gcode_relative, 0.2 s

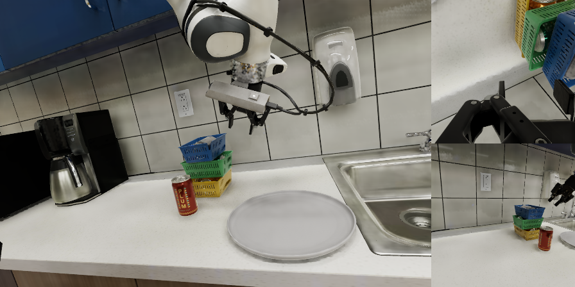R 598 -117 202, 50 35 -79, 6 90 43, 60. Camera -39 -269 287, 92 34 -17, 31 -93 -20

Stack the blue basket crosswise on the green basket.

G91 G1 X-3.7 Y-4.8 Z-0.1 A-0.2 B0.0 C0.0 S69.9
